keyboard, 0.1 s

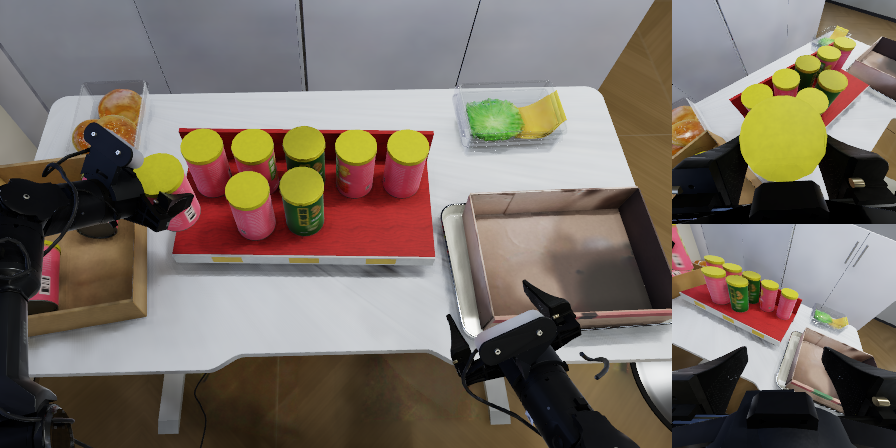R 196 619 219, -21 45 87, 90 -25 35, 99. L -247 626 405, 46 66 60, 79 1 -62, 68. Camera 846, 0 88 48, 100 0 0

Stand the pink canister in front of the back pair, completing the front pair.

L> d1 f7 w2 x5
